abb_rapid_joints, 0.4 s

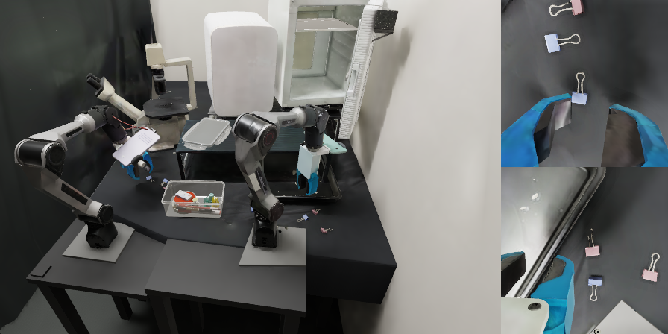R joints -42 71 -51 -1 67 149, 160 -418 70, 6 -10 -99, -84 -55 0, 32. L joints -11 70 -53 -6 67 -106, 264 204 46, 23 -16 -96, -76 58 -28, 34. Camera -714 -240 786, 81 2 -58, 3 -100 1
T_ROB_R: MoveAbsJ [-41.9,71.1,-51.1,-0.8,67.3,149.3], vmax, fine, tool0;
T_ROB_R: g_MoveTo 32.4;
T_ROB_L: MoveAbsJ [-10.7,70.0,-53.2,-5.7,66.6,-105.7], vmax, fine, tool0;
T_ROB_L: g_MoveTo 34.0;

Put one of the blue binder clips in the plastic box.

T_ROB_R: g_MoveTo 33.3;
T_ROB_L: MoveAbsJ [-11.4,83.6,-58.9,-4.6,67.0,-107.2], vmax, fine, tool0;
T_ROB_L: g_MoveTo 34.6;
